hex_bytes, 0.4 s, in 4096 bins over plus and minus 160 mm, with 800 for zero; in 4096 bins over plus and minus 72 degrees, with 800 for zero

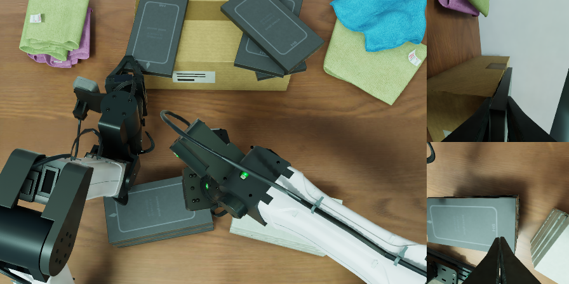R -20 758 195, -30 93 20, 95 26 18, 0. L -165 768 443, -7 19 98, 3 -98 19, 17. Camera 904, 0 94 35, 100 0 0

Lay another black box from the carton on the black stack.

800800800800800800FFF8008DF805803805805FFF
